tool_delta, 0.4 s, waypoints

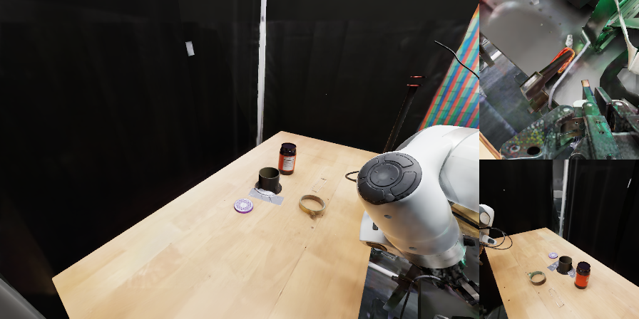R 406 393 221, 66 75 6, 10 -1 -99, 8. Camera 469, 0 49 87, 100 1 0

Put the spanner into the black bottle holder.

R465373426494479514492
